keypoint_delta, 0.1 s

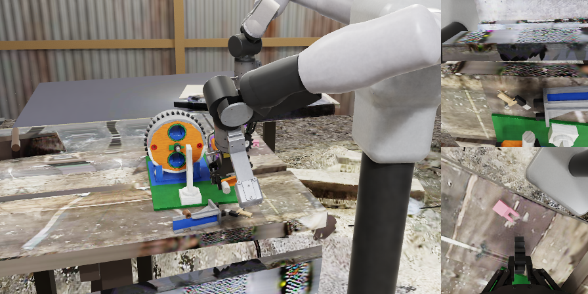R 69 475 1334, 0 100 2, 62 2 -79, 15. L 23 458 986, 3 84 55, -97 16 -19, 46. Camera 531, 0 36 93, 100 0 0

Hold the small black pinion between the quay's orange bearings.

R500491500510500489491499513 L500500500545493509455507491
